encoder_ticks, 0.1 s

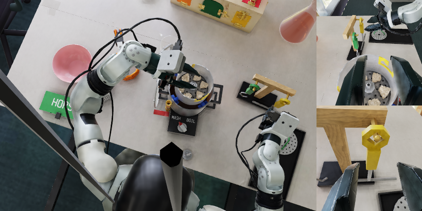R joints -17 -52 -3 -22 67 44 -34, 357 -254 122, 91 -11 -40, -11 -99 3, 42. L joints -73 52 -22 0 -49 51 -61, 307 17 258, 10 -93 -34, -99 -10 -3, 28. Camera 87 24 936, 18 7 -98, 38 -92 0
1851,1454,2013,1800,2812,2545,1661,42,1216,2640,1801,2043,1488,2629,1354,28

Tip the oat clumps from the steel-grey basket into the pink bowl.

1907,1433,1943,1718,2882,2573,1622,43,1079,2604,1638,2273,1650,2580,1240,29
